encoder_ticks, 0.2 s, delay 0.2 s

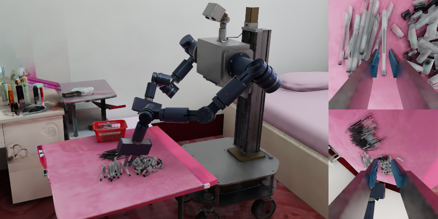R joints 137 -96 28 85 28 -81 -17, 456 -55 141, 37 38 -85, -93 13 -35, 25. L joints -132 -104 129 -44 -22 63 52, 596 151 39, 25 -30 -92, -97 -10 -23, 18. Camera 947 1678 908, -32 -88 -34, -94 34 0
3611,959,2362,3015,2364,1131,1852,25,546,870,3519,1553,1793,2761,2634,18

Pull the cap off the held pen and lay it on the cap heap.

3615,951,2350,3004,2385,1154,1783,30,553,871,3517,1562,1793,2740,2641,14
